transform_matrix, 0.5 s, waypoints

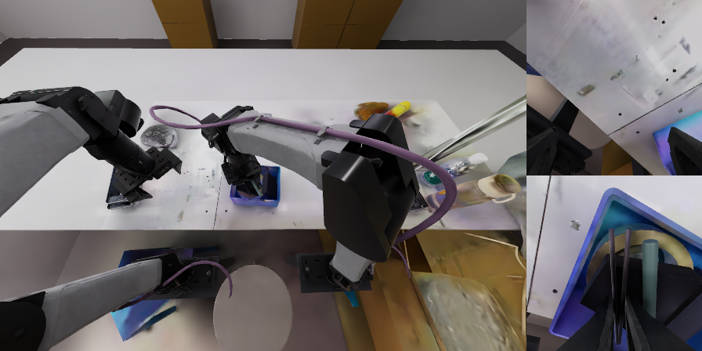R 266 44 85, 0 0 -100, 39 -92 0, 9. L 234 263 152, -1 1 -100, 76 -64 -1, 89. Camera 53 -6 550, 44 -3 -90, -3 -100 2
right matrix: 0.921 0.389 0.005 0.266 0.389 -0.921 0.004 0.044 0.006 -0.002 -1.000 0.085; gripper: 0.009
left matrix: 0.645 0.764 -0.007 0.234 0.764 -0.645 0.007 0.263 0.001 -0.010 -1.000 0.152; gripper: 0.089

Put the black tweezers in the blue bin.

right matrix: 0.920 0.391 -0.005 0.266 0.391 -0.920 0.000 0.043 -0.004 -0.002 -1.000 0.084; gripper: 0.019
left matrix: 0.640 0.769 -0.001 0.233 0.769 -0.640 0.003 0.263 0.002 -0.003 -1.000 0.152; gripper: 0.090
